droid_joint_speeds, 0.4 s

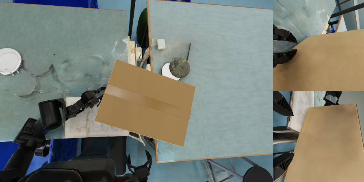R joints 99 -5 -13 -126 -21 -58 23, 76 -287 74, 97 18 -14, 18 -98 0, 94. L joints -32 18 -37 -128 54 75 20, 436 -102 67, 54 -66 -52, -79 -61 -3, 17. Camera 304 -200 857, 16 -11 -98, -2 -99 11

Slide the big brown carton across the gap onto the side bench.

[0.00, 0.00, 0.00, 0.00, 0.00, 0.00, 0.00, 0.00, 0.00, -0.01, -0.09, -0.01, -0.02, -0.07, 0.05, 0.80]
